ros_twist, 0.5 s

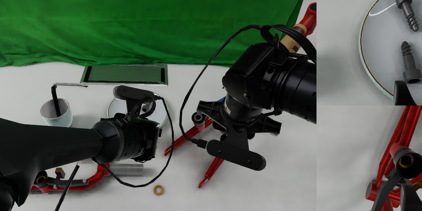R 311 -129 150, 29 -20 -94, 41 91 -7, 23. L 397 101 52, 67 20 -72, 0 -97 -26, 32. Camera 33 40 536, 67 -3 -75, 0 -100 3

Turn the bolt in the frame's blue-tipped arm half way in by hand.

right_twist: {linear: {x: 0.001, y: -0.003, z: 0.002}, angular: {x: 0.00, y: -0.01, z: 0.00}}
right_gripper: {position: 0.018}
left_twist: {linear: {x: -0.004, y: -0.001, z: -0.002}, angular: {x: -0.06, y: -0.02, z: 0.04}}
left_gripper: {position: 0.032}
